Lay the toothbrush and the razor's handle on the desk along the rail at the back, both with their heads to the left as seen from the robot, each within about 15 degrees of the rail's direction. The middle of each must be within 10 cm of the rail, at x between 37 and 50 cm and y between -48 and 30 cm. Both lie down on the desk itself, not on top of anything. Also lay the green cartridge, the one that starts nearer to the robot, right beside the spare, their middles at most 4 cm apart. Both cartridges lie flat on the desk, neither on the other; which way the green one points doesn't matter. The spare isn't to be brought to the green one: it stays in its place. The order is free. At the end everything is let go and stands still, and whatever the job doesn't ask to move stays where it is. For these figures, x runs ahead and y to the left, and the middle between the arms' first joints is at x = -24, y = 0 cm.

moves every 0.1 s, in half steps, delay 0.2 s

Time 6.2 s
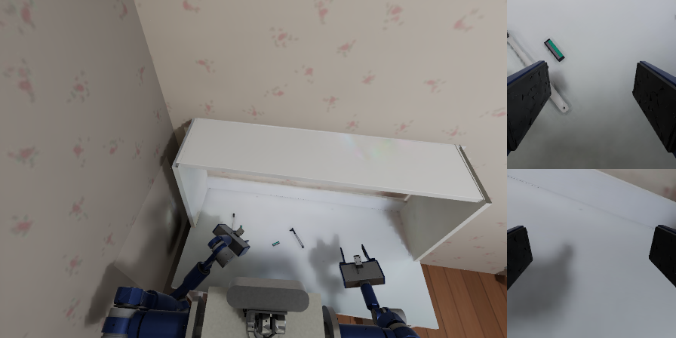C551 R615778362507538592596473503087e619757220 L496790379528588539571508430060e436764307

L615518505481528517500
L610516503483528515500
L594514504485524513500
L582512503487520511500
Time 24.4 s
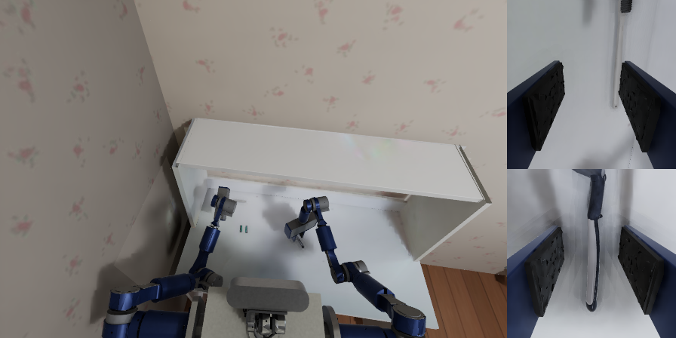C551 R560809388501600500590500544039e586744324 L468791425506589546512453588039e453746322

R500502500500500500461
R502500500500502500485
R500500500500500500493
R500500500500500500493
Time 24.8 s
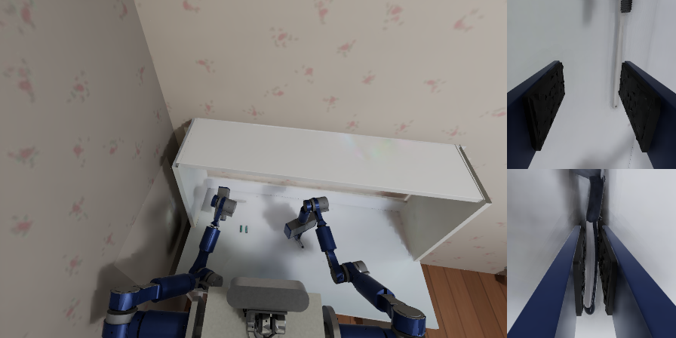C551 R560809388501600500590499544009e586744324 L468791425506589546512453588039e453746322

R500500500500500500493
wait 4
R500488502
R502478504502498500493
R509468519504486500493
R516458535508476498493
R523460551512466495493
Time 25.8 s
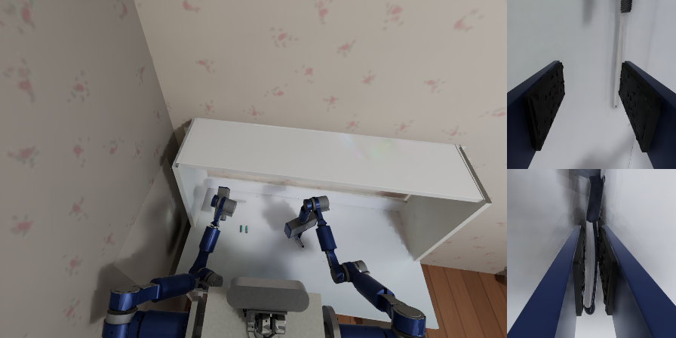C551 R560806389501600500589499546009e587743325 L469791425506589546512453588039e453746322

R528466562514458495493
R534476570516454493493
R535484574515452491493
R535496574515452489493
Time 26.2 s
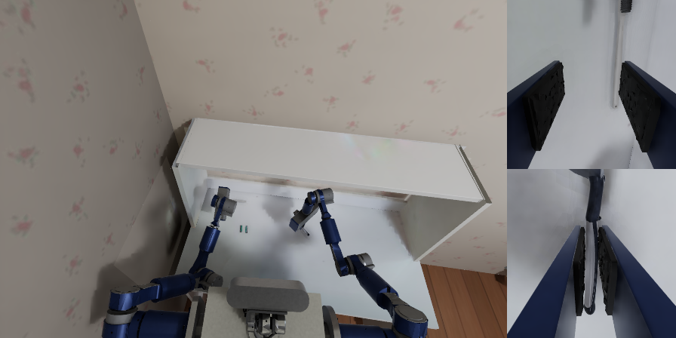C551 R565799401502599510572492569009e591738330 L469791425506589546512453588039e453746322

R535502576515452489493
R534512570513454489493
R532518564513458487493
R523528549509468489493
